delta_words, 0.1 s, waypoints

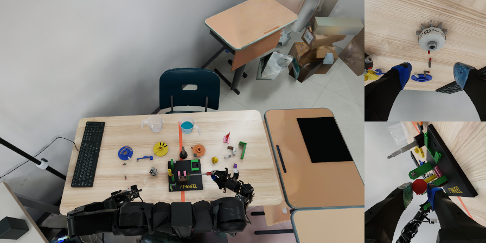R 140 1153 342, -75 35 56, 3 87 -50, 18. L -306 1170 253, -15 90 40, -95 -1 -33, 57. Camera 1242, -1 87 50, 100 2 0

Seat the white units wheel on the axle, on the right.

R right 0 tipaway 0 close 14 L right 4 down 2 near 12 tipaway 4 tipleft 1 open 1
